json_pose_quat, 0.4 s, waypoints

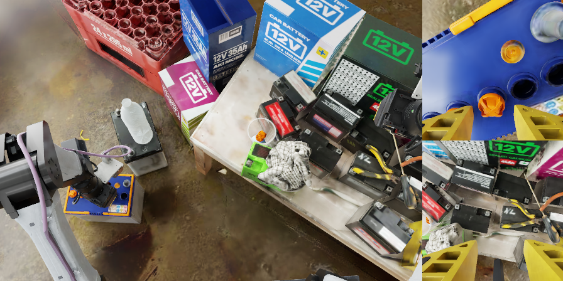R 301 -351 324, 37 -17 -92, -42 -91 0, 38. L 293 303 -109, -2 0 -100, -52 -86 1, 34. Camera 69 0 892, 35 -2 -94, -6 -100 0
{"right": {"position": [0.301, -0.351, 0.324], "rotation": [0.042, 0.955, -0.213, 0.201], "gripper": 0.038}, "left": {"position": [0.293, 0.303, -0.109], "rotation": [0.004, 0.963, -0.269, -0.008], "gripper": 0.034}}

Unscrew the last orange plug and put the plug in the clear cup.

{"right": {"position": [0.301, -0.350, 0.324], "rotation": [0.042, 0.956, -0.210, 0.199], "gripper": 0.037}, "left": {"position": [0.294, 0.303, -0.112]}}
